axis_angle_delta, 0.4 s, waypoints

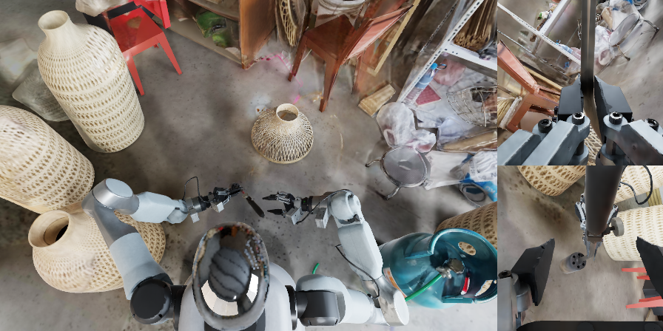R 341 -108 526, 16 88 -45, 50 32 80, 66. L 445 -1 427, 37 -93 -2, -55 -21 -81, 10. Camera 10 -22 1554, 44 -1 -90, 0 -100 1

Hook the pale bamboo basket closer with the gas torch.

right position: 0.5 3.7 -1.3; rotation: 0.77 0.07 0.63 1.0; gripper: 4.6
left position: 0.0 0.0 0.0; rotation: -0.78 0.53 0.34 0.1; gripper: 0.0
